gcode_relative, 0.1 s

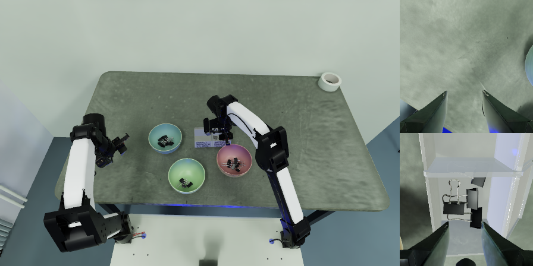R 425 -80 46, 9 -13 -99, 99 7 8, 31. L 238 345 163, 24 0 -97, 65 -74 16, 35. Camera -162 34 922, 56 0 -83, 2 -100 1

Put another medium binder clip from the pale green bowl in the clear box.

T1 G91 G1 X-0.2 Y1.5 Z18.9 A0.6 B-0.3 C-1.1 S30.2
T2 G91 G1 X0.0 Y0.0 Z0.0 A0.0 B0.0 C0.0 S34.0
